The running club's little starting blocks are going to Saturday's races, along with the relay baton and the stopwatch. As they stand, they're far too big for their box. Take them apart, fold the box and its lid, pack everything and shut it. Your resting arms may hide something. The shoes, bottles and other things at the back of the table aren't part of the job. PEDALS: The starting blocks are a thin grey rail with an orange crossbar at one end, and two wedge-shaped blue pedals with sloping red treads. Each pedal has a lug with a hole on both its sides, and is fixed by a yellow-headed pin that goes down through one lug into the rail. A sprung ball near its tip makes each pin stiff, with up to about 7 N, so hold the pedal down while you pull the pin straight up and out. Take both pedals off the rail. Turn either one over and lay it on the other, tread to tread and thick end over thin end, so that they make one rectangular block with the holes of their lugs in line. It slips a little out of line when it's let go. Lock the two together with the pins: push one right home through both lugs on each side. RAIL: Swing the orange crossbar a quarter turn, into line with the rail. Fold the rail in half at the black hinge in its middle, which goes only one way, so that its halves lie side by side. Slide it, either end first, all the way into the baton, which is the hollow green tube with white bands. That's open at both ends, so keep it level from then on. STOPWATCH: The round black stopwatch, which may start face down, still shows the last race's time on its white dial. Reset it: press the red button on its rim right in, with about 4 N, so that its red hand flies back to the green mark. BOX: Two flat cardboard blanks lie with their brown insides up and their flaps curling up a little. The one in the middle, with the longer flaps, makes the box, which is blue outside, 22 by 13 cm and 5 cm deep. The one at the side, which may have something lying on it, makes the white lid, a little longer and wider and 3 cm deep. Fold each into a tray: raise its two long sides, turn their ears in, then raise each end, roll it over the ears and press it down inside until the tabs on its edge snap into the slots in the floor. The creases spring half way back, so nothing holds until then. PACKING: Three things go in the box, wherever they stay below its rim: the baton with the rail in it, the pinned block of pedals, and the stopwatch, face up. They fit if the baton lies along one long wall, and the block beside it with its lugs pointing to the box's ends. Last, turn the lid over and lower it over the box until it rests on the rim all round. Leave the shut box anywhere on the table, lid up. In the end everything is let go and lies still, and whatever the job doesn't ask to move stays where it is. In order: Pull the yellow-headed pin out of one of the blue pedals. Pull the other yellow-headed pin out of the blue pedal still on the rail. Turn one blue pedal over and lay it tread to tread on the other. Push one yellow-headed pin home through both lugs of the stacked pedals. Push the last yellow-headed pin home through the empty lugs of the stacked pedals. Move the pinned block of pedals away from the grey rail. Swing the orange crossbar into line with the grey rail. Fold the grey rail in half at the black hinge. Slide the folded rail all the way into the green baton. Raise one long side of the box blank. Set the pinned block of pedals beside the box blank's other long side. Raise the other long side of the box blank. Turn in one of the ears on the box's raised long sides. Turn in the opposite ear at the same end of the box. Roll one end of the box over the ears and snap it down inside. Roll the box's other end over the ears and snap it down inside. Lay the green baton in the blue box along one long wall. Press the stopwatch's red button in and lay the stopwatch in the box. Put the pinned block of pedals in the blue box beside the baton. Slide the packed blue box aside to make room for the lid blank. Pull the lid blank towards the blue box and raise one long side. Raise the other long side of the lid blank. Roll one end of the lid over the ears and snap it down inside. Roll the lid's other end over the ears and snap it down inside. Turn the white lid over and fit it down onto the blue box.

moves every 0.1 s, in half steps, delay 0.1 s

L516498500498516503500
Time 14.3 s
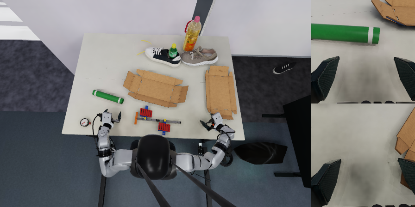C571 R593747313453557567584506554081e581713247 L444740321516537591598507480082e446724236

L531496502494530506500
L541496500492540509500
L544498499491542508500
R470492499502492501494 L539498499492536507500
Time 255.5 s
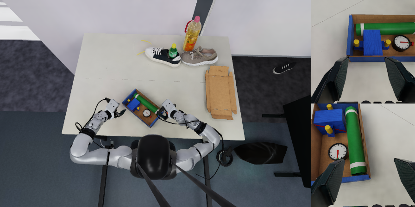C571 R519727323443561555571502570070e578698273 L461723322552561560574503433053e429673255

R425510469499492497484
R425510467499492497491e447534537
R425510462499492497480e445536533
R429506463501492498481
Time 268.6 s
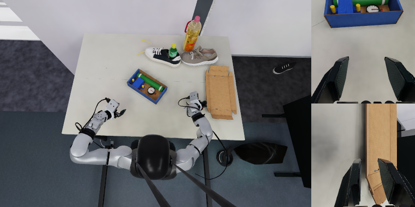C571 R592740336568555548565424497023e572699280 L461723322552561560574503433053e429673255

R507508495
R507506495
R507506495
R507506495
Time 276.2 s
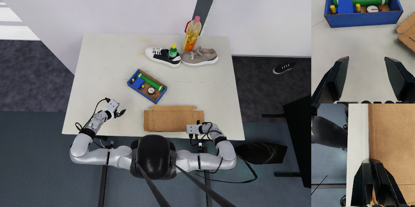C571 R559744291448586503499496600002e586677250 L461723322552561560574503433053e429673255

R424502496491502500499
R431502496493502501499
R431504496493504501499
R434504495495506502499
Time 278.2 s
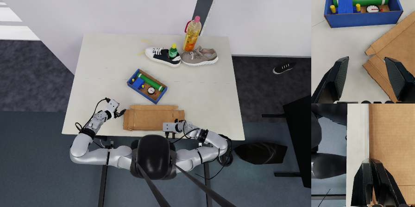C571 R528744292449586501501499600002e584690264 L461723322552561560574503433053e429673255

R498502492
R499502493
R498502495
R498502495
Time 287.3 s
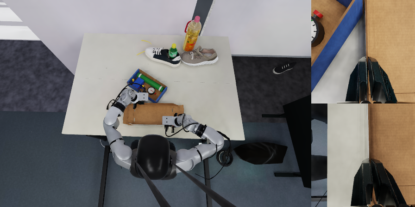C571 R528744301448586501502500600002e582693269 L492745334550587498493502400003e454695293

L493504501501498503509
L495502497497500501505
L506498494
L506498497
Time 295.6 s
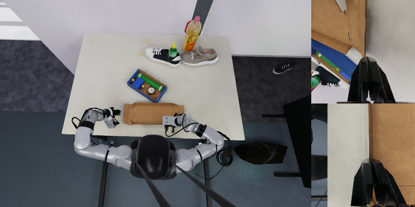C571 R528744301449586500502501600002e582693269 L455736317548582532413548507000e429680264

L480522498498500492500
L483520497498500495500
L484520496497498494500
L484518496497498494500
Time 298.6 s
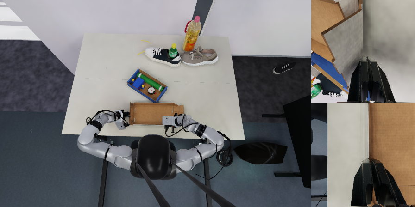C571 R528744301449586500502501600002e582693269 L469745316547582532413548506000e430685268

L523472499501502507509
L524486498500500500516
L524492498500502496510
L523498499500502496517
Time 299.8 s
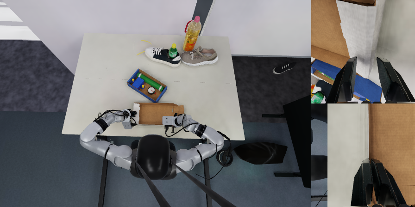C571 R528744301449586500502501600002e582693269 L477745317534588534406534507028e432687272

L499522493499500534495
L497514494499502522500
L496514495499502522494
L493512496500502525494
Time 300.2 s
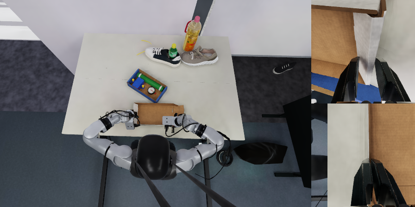C571 R528744301449586500502501600002e582693269 L477748316520592533402519507021e434689276

L492512498500502528495
L490508497500502525500
L492504498498502520483
L492500498499500513484
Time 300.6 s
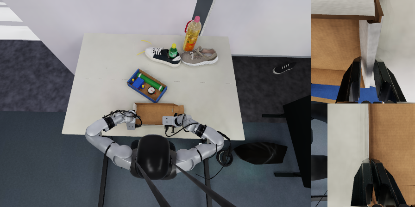C571 R528744301449586500502501600002e582693269 L476749316507594533400505508013e436691278

L497500496499500506491
L497500498500500504491
L498500499500502504491
hold
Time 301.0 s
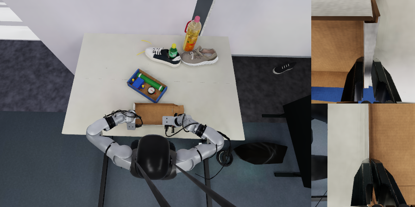C571 R528744301448586500502500600002e582693269 L475749316504594533400502508009e436691279

hold
hold
hold
R500500500500500500514
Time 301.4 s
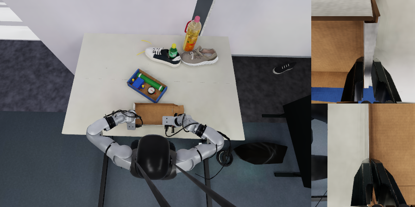C571 R528744301448586500502500600002e582693269 L475749316504594533400501508009e436691279

R500502500500500500512
R499498502502500501521 L503500499500500496492
R494494506503498502514 L506500501
R503464504503496502507 L506500501
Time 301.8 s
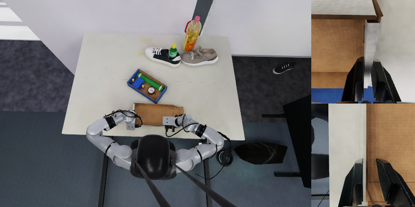C571 R529745300450586499503503600021e582692269 L474749316502594533400499508009e436691279

R510436503503496502500 L504500500
R513430498503496502500 L504500500
R506456494508484498500
R507482492514472492500
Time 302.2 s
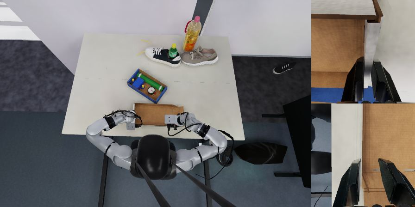C571 R531736301450587501501499600025e583688267 L474749316503594533400500508009e436691279

R506494494520464488500
R510500494523462488500
R510502494523462488494
R512504495523462488494
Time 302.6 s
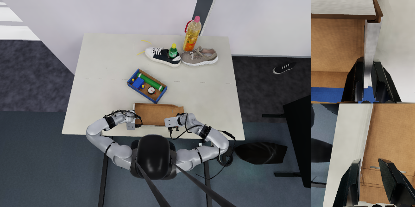C571 R532734300455589502481488597024e584685265 L475749316503594533400501508009e436691279

R511506492521462487494
R511506492522462485500
R511504492522462485500
R511504492522462485500
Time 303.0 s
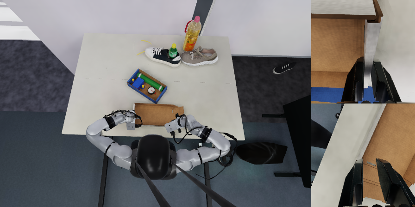C571 R533735299462592506459477588018e584684263 L475749316503594533400501508009e436691279

R513506493520464486495
R511506492520462486495
R511506492521462487495
R512506491522462485500
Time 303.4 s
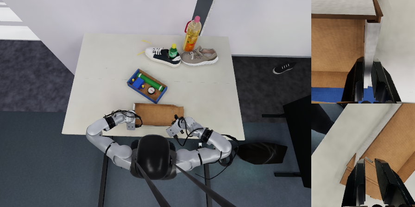C571 R535735298468594511439471573013e585683261 L475749316503594533400501508009e436691279

R511506492521462487500
R511506492521462487500
R511506492521462487500
R509506492521462487500
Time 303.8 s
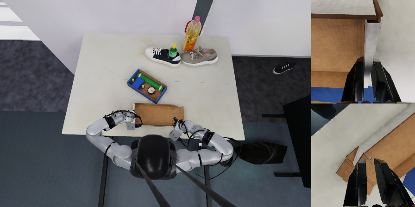C571 R537735297473595518422468553012e585681258 L475749316503594533400501508009e436691279

R509506492521462487500
R509506492520464486500
R512506491520464486495
R510508490520464486495
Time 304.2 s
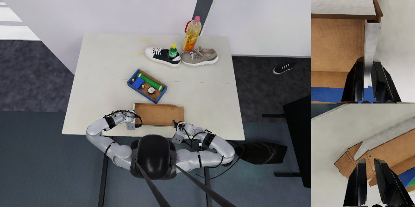C571 R538736296476594525410469530010e586679255 L475749316503594533400501508009e436691279

R512508491520462486492
R509508492521462487500
R507506492512476491500
R502506492505488496500
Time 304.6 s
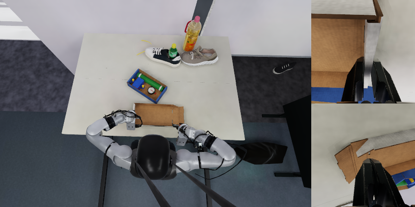C571 R540736295477592533404474506000e586677253 L475749316503594533400501508009e436691279

R499504493
R501504494
R501506494
R501506494
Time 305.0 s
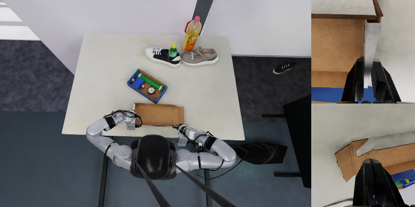C571 R540736294477591534403475502000e585676252 L475749316503594533400501508009e436691279

R502504497
hold
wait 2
R500524488498504499500
R499548477497508501500
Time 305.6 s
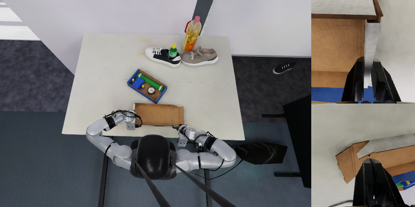C571 R540737293477592533403475503000e586677252 L475749316503594533400501508009e436691279

R495544504500508500500
R491526536
R494510563
R499504571
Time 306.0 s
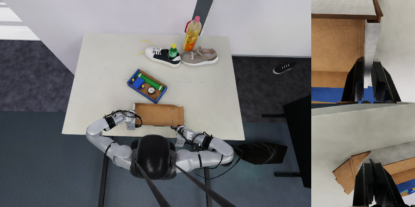C571 R538744295477592533404474506000e586683256 L475749316503594533400501508009e436691279

R509478562
R514454552
R516456557
R510470572
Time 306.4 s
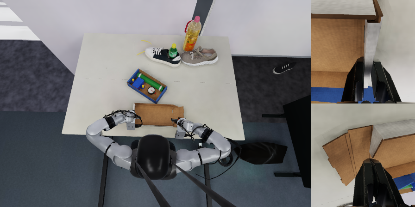C571 R540741305479592533403476506000e585685262 L475749316503594533400501508009e436691279

R509482581
R512486585
R511490587
R513492587
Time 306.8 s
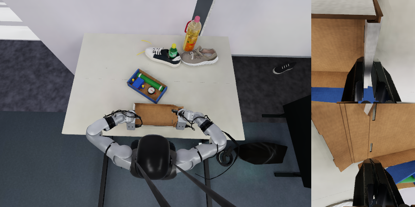C571 R540738319478592532403475506000e581687270 L475749316503594533400501508009e436691279

R510492563
R515496559
R508500564
R505512556e467520534
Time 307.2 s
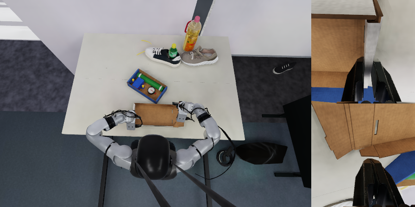C571 R542740330479593531403476506000e576689278 L475749316503594533400501508009e436691279

R508522534e479522518
R495520502
R486508485508500502500
R477496459508498502500
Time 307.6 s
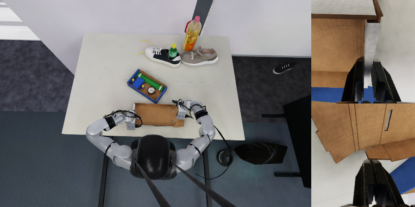C571 R543746333480593530403477508000e573693280 L475749316503594533400501508009e436691279

R474484444507498504500
R474464444507498508500
R480450450506498510500
R501428450507498513500
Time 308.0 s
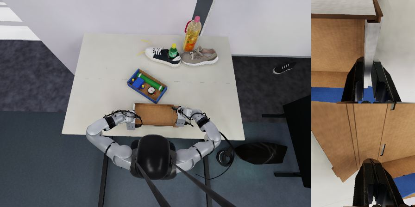C571 R542746322480593531403477508000e580692272 L475749316503594533400501508009e436691279

R513414441505498519500
R534432460506496526500
R540460481506494531500
R550480501506496526500
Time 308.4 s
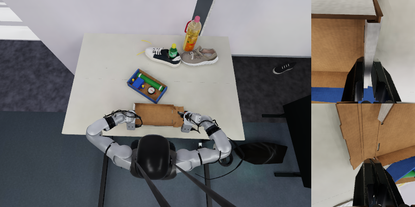C571 R548736312471590532406467508000e585684261 L475749316503594533400501508009e436691279

R546484508505498516500
R533498507506498515500
R528510507506500515500
R526514508506500515500
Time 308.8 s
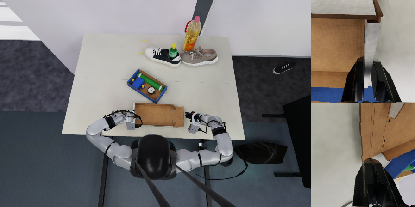C571 R556736311460586532411456507000e586682258 L475749316503594533400501508009e436691279

R519508511505500512500
R516508509504500509500
R515508506503500506500
R513506505503500506500
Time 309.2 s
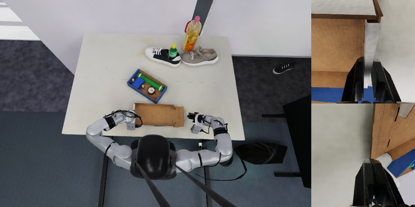C571 R559739312454583532414449507000e586684258 L475749316503594533400501508009e436691279

R512504507505502507500
R510506506503502506500
R509502508504502505500
R506498510
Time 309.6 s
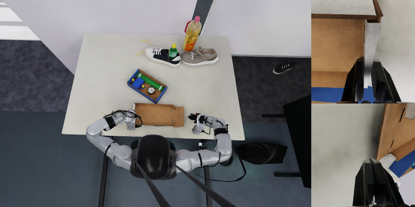C571 R561741311451581532416446507000e586686258 L475749316503594533400501508009e436691279

R503494506
R501494507
R501492507
R501492507
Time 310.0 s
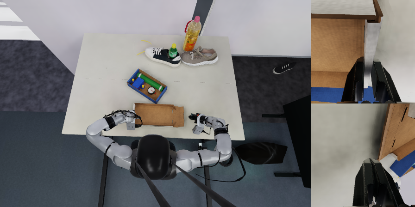C571 R562741312450580533416446507000e586686258 L475749316503594533400501508009e436691279

R501492507
R499494506
R500494504
R501496503
hold
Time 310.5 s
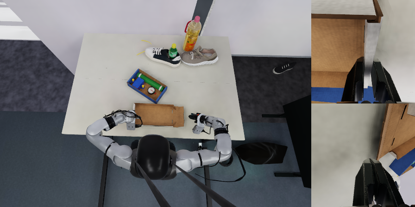C571 R562741312450580534416445506000e586687259 L475749316503594533400501508009e436691279

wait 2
R491528504502498517500
R482556508503498531500
R493552505502500522500
R477528501501500507500
R450512499
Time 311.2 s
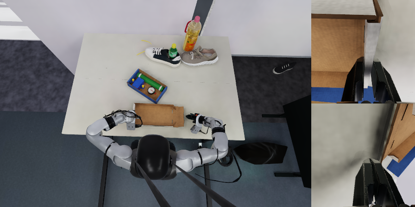C571 R559747314440571535425434505000e585693261 L475749316503594533400501508009e436691279

R423504498
R414494502
R419480501499500490500
R424470501498498476500
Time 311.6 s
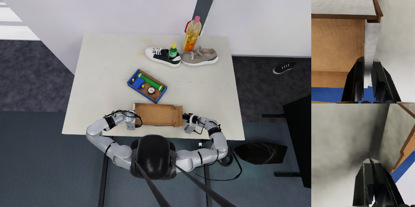C571 R548747314442573535423436505000e585693261 L475749316503594533400501508009e436691279

R445466496498498467500
R462468495498496467500
R476472493498498476514
R478470494496498486507
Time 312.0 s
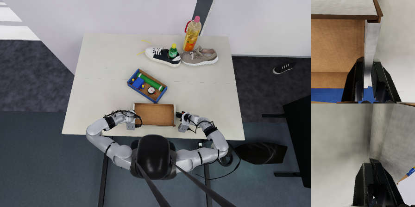C571 R541742315458584535412453506001e585691262 L474749316503594533400500508009e436691279

R478482494497498496514
R477492496500498500510
R479502497501496503519
R477504496500496504514
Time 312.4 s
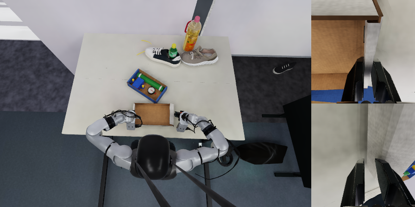C571 R540740315464587535409459507018e584690263 L474749316503594533400501508009e436691279

R468506496499494506511
R457508494501492507505 L505500498
R454510492499492502500 L507500499
R452510491500490496500 L510500499
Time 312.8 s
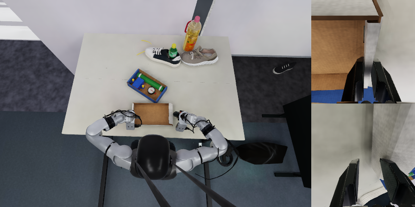C571 R540741316468588536408462510029e584691265 L473749316501594533400498506009e436691279

R458514490498490487496 L513500498
R460514489498488483500 L515500497500504496492
R466516488497488477495 L517498498498504495492
R470518488496490475500 L517498498499504493492
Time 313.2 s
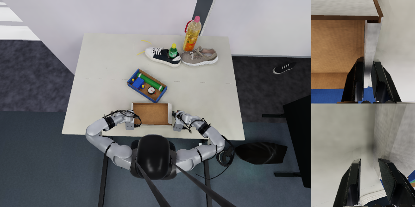C571 R538743317480591537404475510024e582693268 L472749317499594534400497505009e436690278

R472518484494490485500 L520500497499504493492
R476522482493490487495 L520498497499506493492
R474520481493488484495 L520498497499506493492
R479518481495488481500 L520500497499506493492
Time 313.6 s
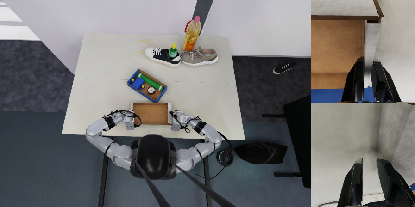C571 R538745317494593536401489511018e579695272 L472749317499594534400497505009e436690278

R482514483495490481500e480522519 L520500497499504493492
R478512486494490490484 L518500496498504495492
R476506489496490495484 L518498496498504495492
R481506489496490500500 L518500496498504495492
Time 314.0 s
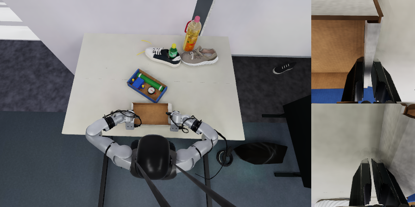C571 R538747316504594534400501509002e577697275 L472749317499594534400497506009e436690278

R484504491499492502500 L515500497498504495492
R482504492498492503500 L515500497498504495492
R482504492498494503500 L515500497498504495492
R483504493498494503500 L515498497498504495492
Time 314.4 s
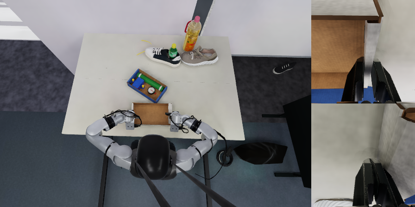C571 R538747316505594534400503508000e577697275 L472749317499594534400497506009e436691279

R485504494498494503500 L515500497498504495492
R485504494498494503500 L515500497498504495492
R483504493498494503500 L515498497498504495492
R483504493498494503500 L515498497498504495492
R485504494498494503500 L515500497498504495492
R497500494498494515500 L515500497498504495492
R508494493500494528500 L514500496498502495492
R504488493501494539500 L513500498
R494480499503494543500
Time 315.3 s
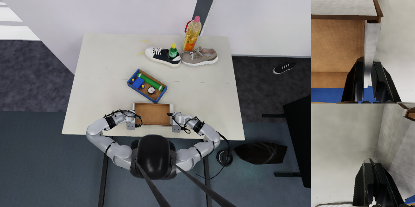C571 R540747314496594532400493507000e579696272 L475749316503594534400500508009e436691279

R490476501504496546500 L494502499
R494476503504498546500 L492502498
R494464503503498539514 L493504496
R491454504503498531505 L491506495
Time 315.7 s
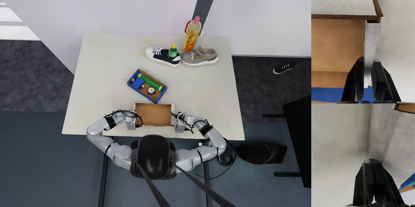C571 R540743314471590533406468506001e584692265 L475749316504594533400501508009e437691279

R486462504502500522510 L493504496
R483476502501498514507 L492504498
R483488502501498510520 L492504498
R478494502501498510516 L494504499
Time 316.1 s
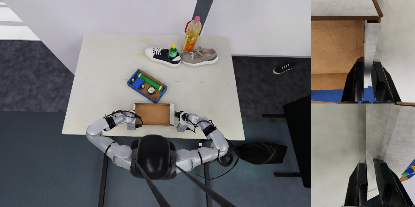C571 R540739314463587534409459507014e585690263 L475749316504594533400501507009e436691279

R472500500501498510519 L495504497
R465504501501496510512 L499504497
R458504497502492508508 L501504498
R456504496502492505500 L504504497
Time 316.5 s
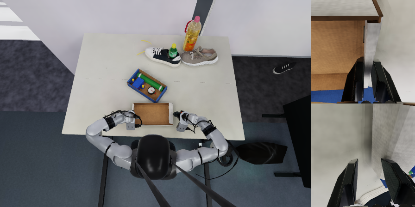C571 R541740315465587535409460510033e584691263 L473749316501594534400499505009e436691278

R456502493502490505500 L506504497
R456504493501490503500 L511504497497506496492
R458506493500490500500 L514504496497506496492
R457508492501488498500 L514504496497506496492
